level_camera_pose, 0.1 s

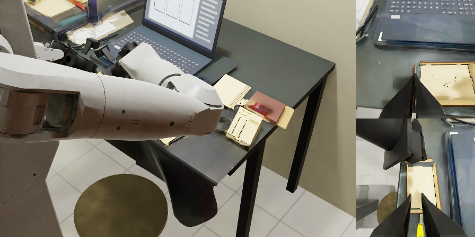R -232 966 1209, -45 81 38, 64 0 77, 22. L -303 993 1296, 39 77 50, 78 1 -62, 2. Camera 1025, 0 68 73, 100 1 0
R442741552455581538564500577022 L424748574539577550578501438002

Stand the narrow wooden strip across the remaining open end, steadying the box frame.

R442743553455581537564500577021 L425749574540577550578500438000
